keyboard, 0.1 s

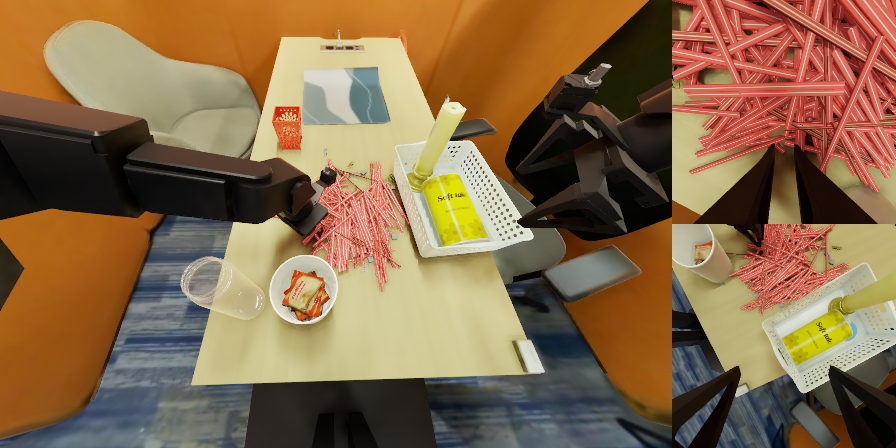R 265 223 185, -35 93 14, 40 1 92, 99. L -58 426 243, 10 99 9, 77 -2 -64, 21. Base. Camera 444, 1 86 51, 100 -1 0

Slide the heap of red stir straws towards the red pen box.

L> a6 s3
